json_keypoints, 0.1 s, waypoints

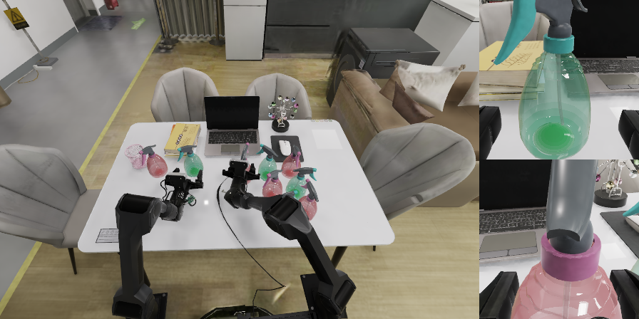R 523 -49 90, 94 -21 -25, -21 -98 2, 65. L 501 195 84, 98 -17 -11, -17 -99 0, 89. Camera -115 0 864, 66 -3 -75, -5 -100 0
{"right": {"points": [409.4, -23.4, 119.6, 531.8, -7.3, 88.5, 513.8, -90.2, 90.5]}, "left": {"points": [383.2, 214.8, 97.1, 491.5, 140.9, 84.3, 510.0, 248.2, 83.9]}}

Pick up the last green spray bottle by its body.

{"right": {"points": [409.7, -23.0, 123.5, 529.9, -17.8, 92.4, 515.8, -80.8, 94.5]}, "left": {"points": [383.1, 215.7, 97.6, 491.0, 141.0, 84.0, 510.0, 249.3, 84.1]}}
